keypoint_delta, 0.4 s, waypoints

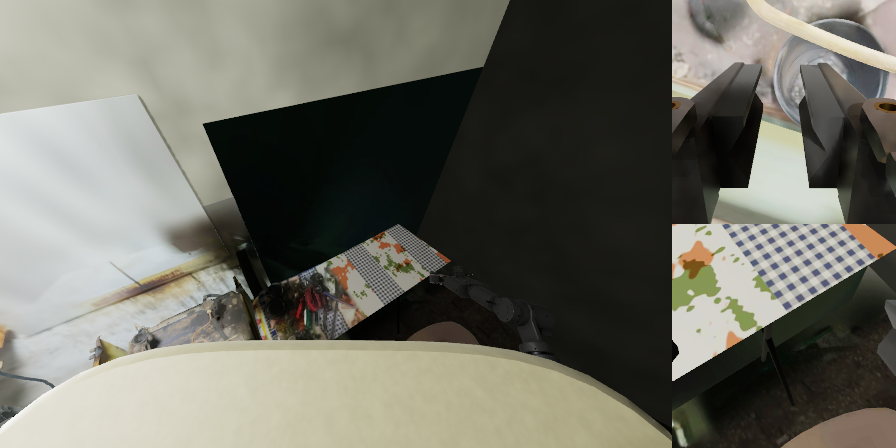R 421 788 472, 0 70 72, 100 1 -2, 78. L -715 964 46, 23 93 27, 77 0 -64, 17. Base. Camera 905, 0 73 68, 100 0 0

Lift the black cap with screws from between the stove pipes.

R500500500500500500500500500 L505534507503500496496500502 B500500500
